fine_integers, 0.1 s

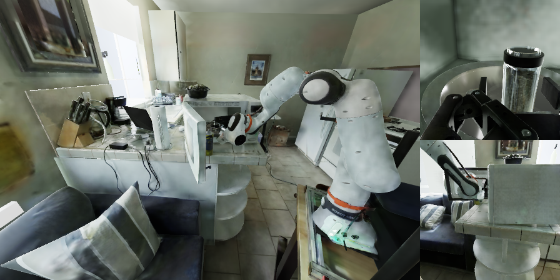R 744 -245 437, 77 -64 -5, -64 -77 1, 72. Camera 269 670 775, 46 -79 -41, -86 -51 1
74406,-24549,43660,18772,-6628,17725,7199

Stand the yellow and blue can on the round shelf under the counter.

67818,-19492,45053,18722,-6730,17687,7226
